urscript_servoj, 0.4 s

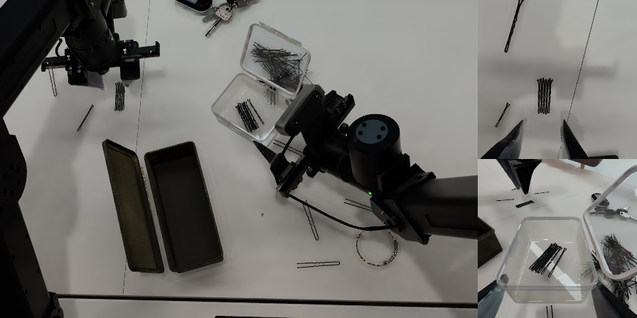R joints 37 102 32 50 -15 -8, 317 -8 69, 54 76 -36, 81 -58 0, 78. L joints -8 118 96 -65 -1 -15, 394 248 52, -2 1 -100, 13 -99 -1, 34. Camera 4 -1 844, 32 6 -95, 3 -100 -5
servoj([0.6405, 1.7759, 0.5584, 0.8669, -0.2686, -0.1369]) # right
rq_move(29) # right
servoj([-0.1414, 2.0667, 1.6688, -1.1398, -0.0245, -0.2670]) # left
rq_move(157) # left

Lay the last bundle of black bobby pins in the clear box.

rq_move(110) # right
servoj([-0.1387, 2.0735, 1.6561, -1.1168, -0.0245, -0.2456]) # left
rq_move(153) # left
